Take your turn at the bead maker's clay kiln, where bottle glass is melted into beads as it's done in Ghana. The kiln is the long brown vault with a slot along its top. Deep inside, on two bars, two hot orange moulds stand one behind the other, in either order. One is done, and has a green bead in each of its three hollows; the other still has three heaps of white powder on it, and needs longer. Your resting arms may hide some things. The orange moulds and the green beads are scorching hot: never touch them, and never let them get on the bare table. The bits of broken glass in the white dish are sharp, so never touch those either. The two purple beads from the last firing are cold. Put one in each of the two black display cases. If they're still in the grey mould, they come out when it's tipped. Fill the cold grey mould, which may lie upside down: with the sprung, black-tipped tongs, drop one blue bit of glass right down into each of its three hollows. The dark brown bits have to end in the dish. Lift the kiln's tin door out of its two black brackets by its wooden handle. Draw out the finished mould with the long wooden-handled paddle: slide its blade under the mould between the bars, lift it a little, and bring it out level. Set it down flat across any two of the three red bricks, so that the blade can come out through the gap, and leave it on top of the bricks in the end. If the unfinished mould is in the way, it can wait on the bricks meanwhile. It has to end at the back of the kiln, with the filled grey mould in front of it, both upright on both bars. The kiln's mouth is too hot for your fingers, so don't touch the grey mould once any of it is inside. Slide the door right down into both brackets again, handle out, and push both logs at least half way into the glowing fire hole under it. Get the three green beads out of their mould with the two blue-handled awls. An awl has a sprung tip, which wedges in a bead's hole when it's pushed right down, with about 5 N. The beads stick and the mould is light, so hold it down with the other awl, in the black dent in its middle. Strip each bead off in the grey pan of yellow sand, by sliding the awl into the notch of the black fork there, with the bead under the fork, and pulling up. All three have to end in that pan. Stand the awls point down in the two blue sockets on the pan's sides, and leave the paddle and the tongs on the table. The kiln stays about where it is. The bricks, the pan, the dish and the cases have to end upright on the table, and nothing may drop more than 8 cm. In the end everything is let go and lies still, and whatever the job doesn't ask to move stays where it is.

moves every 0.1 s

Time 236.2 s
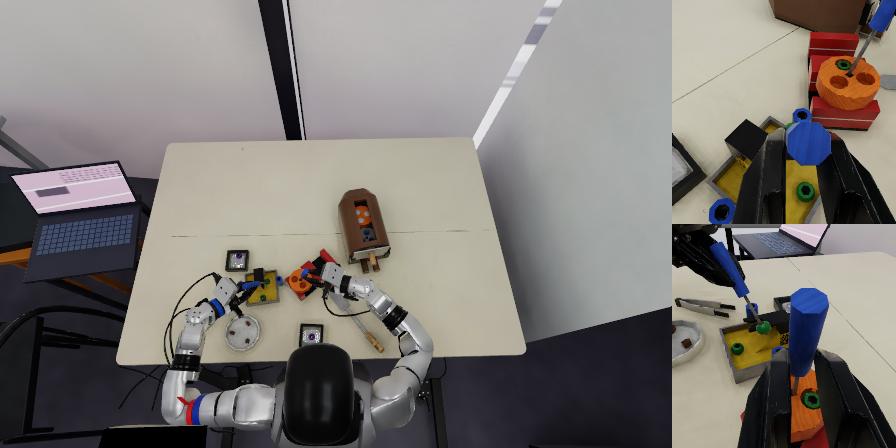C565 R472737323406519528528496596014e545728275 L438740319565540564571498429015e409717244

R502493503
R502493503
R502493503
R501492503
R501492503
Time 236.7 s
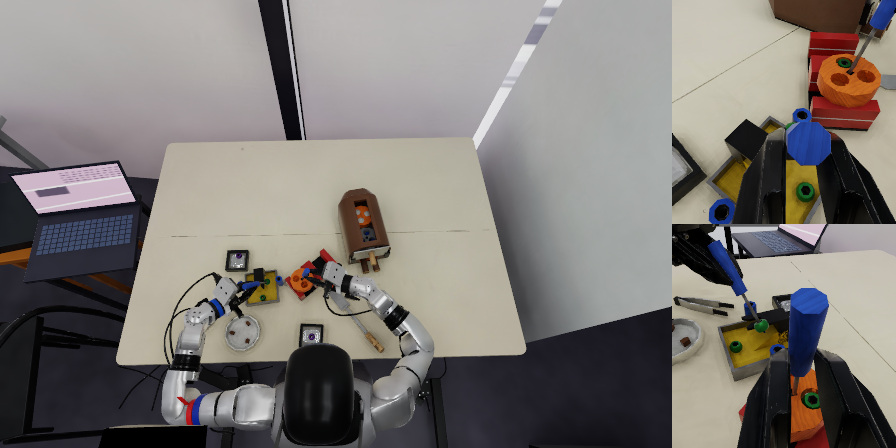C565 R472737324406520528528496596014e545728275 L438740319565540564571498429015e409717244

R501492503
R501492503
R500493502
R499493502
R499492502
R499492502
R499492502
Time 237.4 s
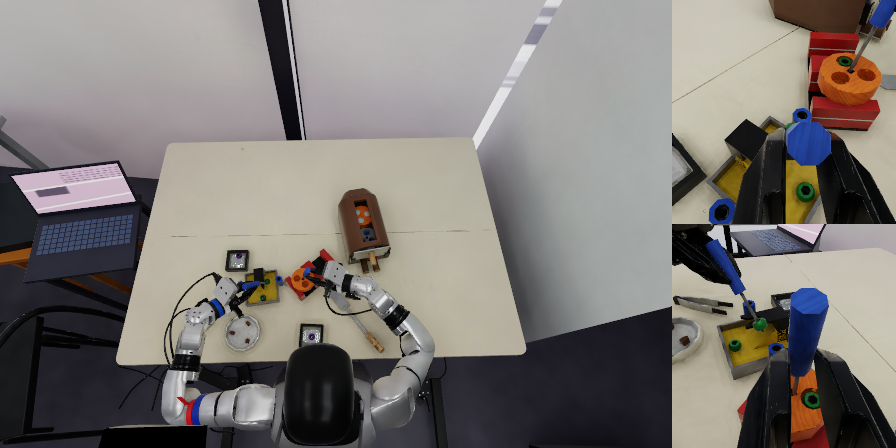C565 R473737324406520529528496596014e546728275 L438740319565540564571498429015e409717244

R499493501
R499494500
R498494500
R498496499
R498498499
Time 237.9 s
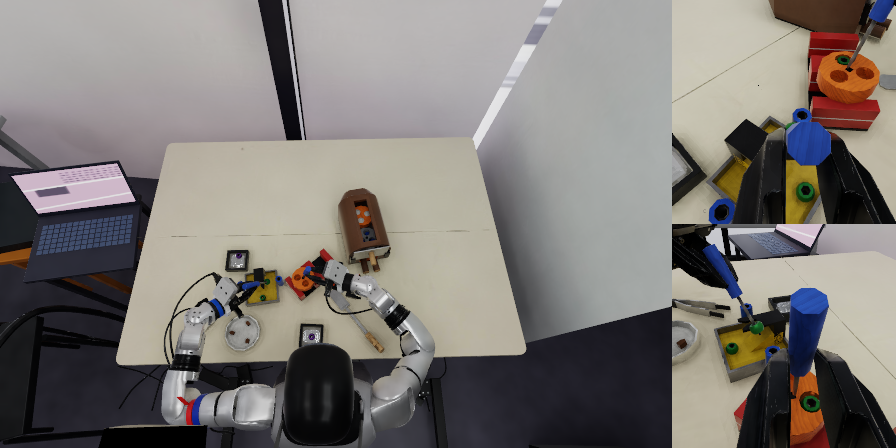C565 R473736325406519529529496596015e546727275 L438740319565540564571498429015e409717244

R498500499
hold
R499502499
R500502499
R500503499
R500503499
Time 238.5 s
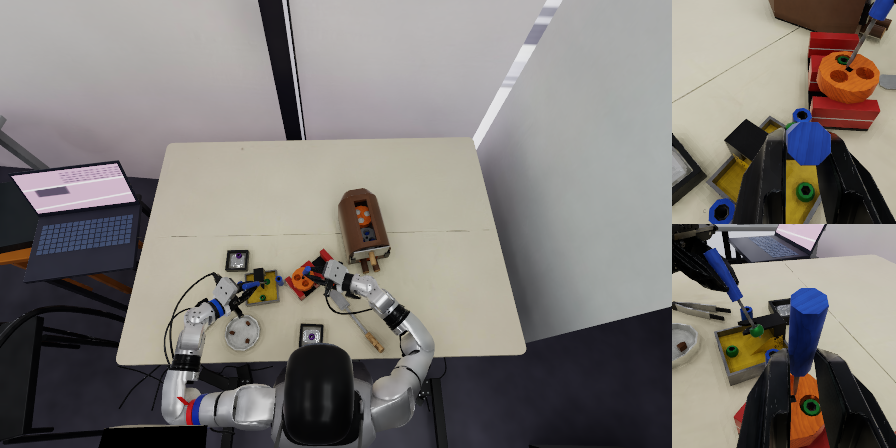C565 R473735325406518529529495596015e545728275 L438740319565540564571498429015e409717244

R500504500
R500504499
R500504499
R500504499
R500504499
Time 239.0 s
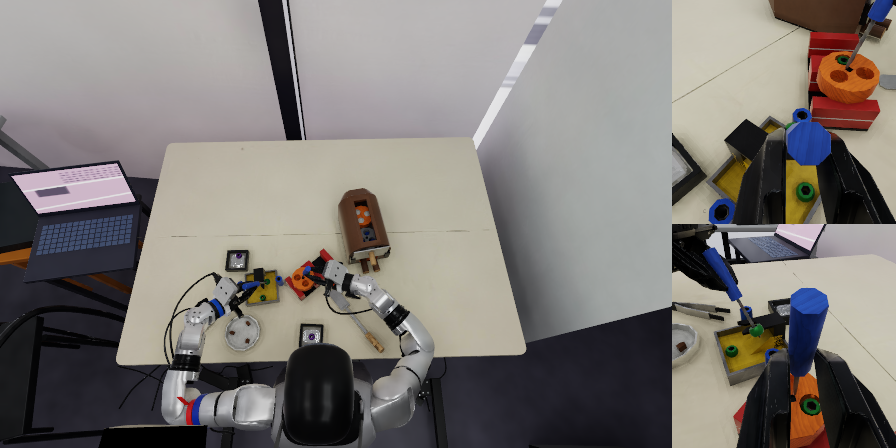C565 R473736325406518529529496596015e545728275 L438740319565540564571498429015e409717244

R500504499
R500504499
R500503499
R500503500
R500504500
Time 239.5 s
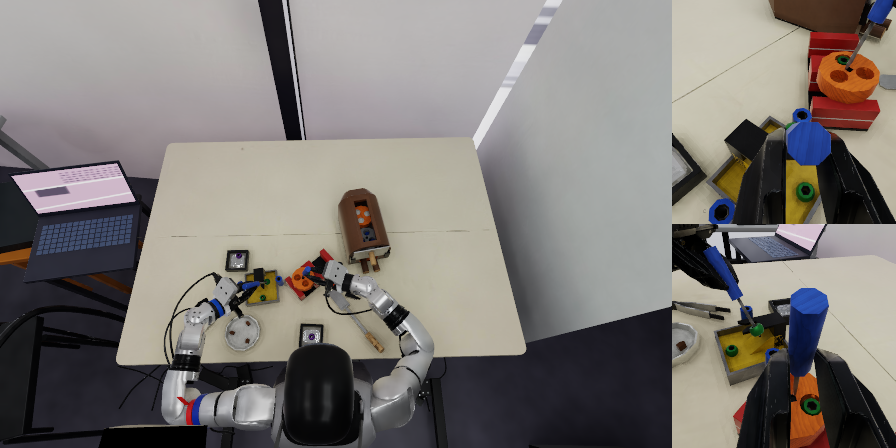C565 R473736325406517529529495596015e545728275 L438740319565540564571498429015e409717244

R500503500
R500503500
R500503500
R500500500 L503500497496500504490
R500497499 L506499493491500507490
R500494499 L509498491489501510490
